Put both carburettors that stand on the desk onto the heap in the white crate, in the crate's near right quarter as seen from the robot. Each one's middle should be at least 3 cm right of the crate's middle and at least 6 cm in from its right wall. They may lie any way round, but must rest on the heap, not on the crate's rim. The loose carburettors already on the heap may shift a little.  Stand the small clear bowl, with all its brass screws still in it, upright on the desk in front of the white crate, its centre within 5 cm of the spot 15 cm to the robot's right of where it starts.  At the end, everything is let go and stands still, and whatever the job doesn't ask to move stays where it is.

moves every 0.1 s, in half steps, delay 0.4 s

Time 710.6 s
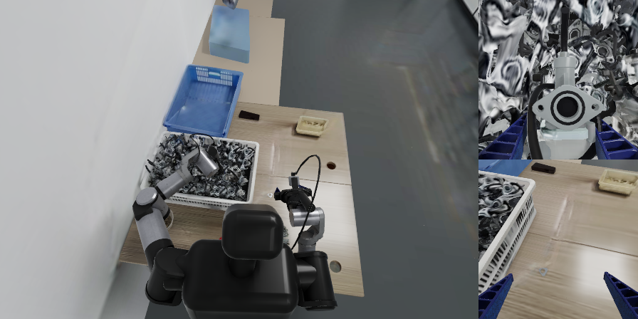C556 R562779400491557581599498512104e569775294 L471791426507591542599500485066e423726352

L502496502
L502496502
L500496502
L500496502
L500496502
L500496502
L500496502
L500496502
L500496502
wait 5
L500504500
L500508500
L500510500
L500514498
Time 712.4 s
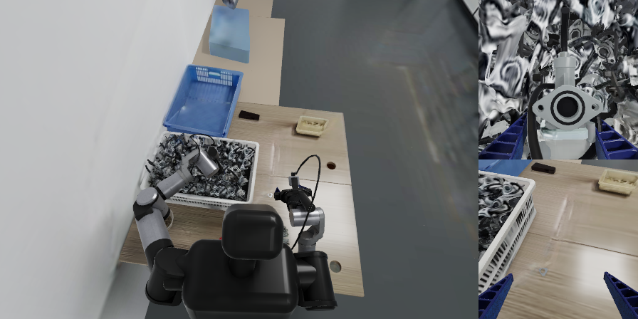C556 R562779400491557581599498512104e569775294 L471791427507590542599499485066e423726352

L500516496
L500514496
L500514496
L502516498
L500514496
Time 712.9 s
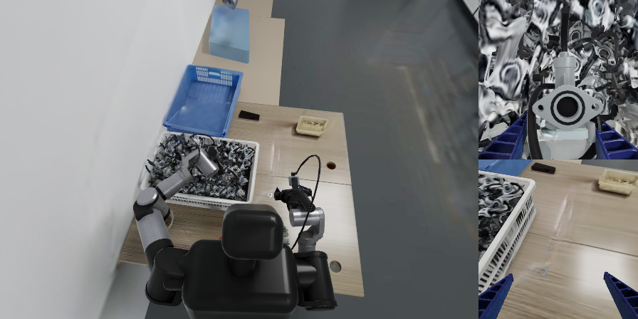C556 R562779400491557581599498512104e569775294 L471793427507590543599499485066e423727352

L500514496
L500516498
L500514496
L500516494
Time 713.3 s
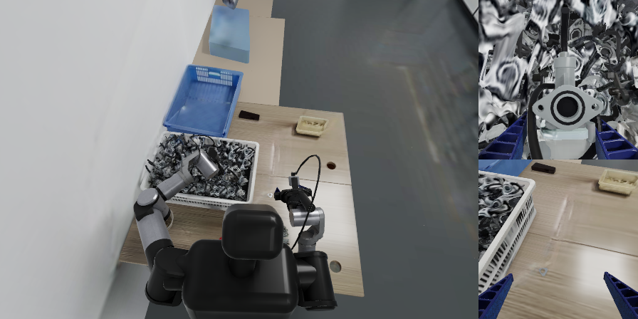C556 R562779400491557581599498512104e569775294 L471794427507590542599499485066e423728351

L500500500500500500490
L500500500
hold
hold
